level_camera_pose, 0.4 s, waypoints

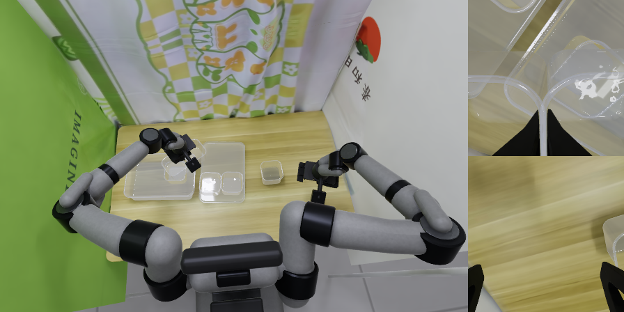R 274 962 327, 0 100 0, -98 0 20, 89. L -210 990 435, 0 100 -1, -79 0 -61, 3. Camera 1126, -1 91 41, 100 2 0
R569741332500600500402500520089 L448747359500600499421500439003

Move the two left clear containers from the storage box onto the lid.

R568741332 L474747366500600500401500484000
